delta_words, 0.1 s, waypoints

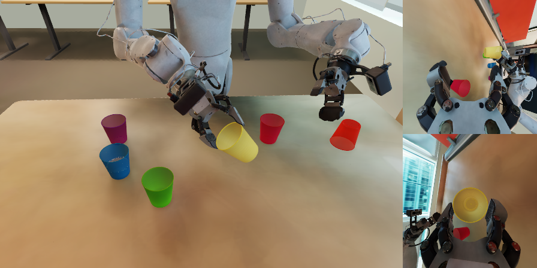R 64 337 421, 61 46 -65, -69 70 -16, 76. L 319 330 533, -49 47 -74, -62 -78 -8, 91. Camera 509, 0 62 78, 100 -1 0

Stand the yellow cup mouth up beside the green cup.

R left 6 down 30 near 27 tipnear 4 ccw 4 tipleft 26 close 15 L right 69 down 28 away 47 tipaway 2 ccw 2 tipright 24 open 1
